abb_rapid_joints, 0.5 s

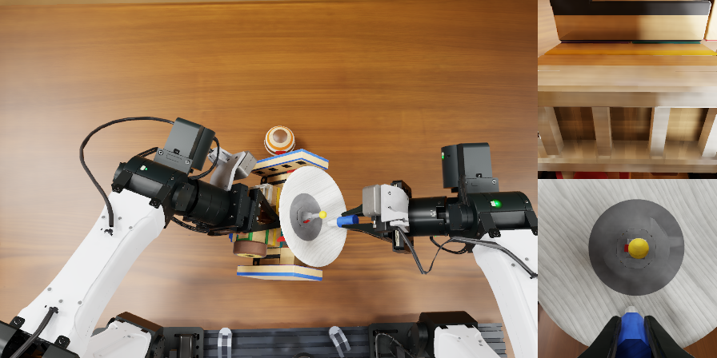R joints 0 65 47 -60 -60 -80, 189 -99 202, 8 87 -49, 100 -7 5, 17. L joints -21 79 57 -56 45 -19, 193 42 173, -13 -72 -68, -9 -68 73, 63. Camera 33 30 903, 31 0 -95, -2 -100 0
T_ROB_R: MoveAbsJ [0.3,64.8,47.2,-59.6,-59.7,-79.7], vmax, fine, tool0;
T_ROB_R: g_MoveTo 16.8;
T_ROB_L: MoveAbsJ [-20.5,78.8,57.1,-55.8,45.0,-19.0], vmax, fine, tool0;
T_ROB_L: g_MoveTo 63.2;

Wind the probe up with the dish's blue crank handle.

T_ROB_R: MoveAbsJ [-0.1,65.2,47.8,-60.2,-60.4,-80.4], vmax, fine, tool0;
T_ROB_R: g_MoveTo 2.4;
T_ROB_L: MoveAbsJ [-20.7,78.8,58.0,-56.5,44.5,-19.1], vmax, fine, tool0;
T_ROB_L: g_MoveTo 52.5;
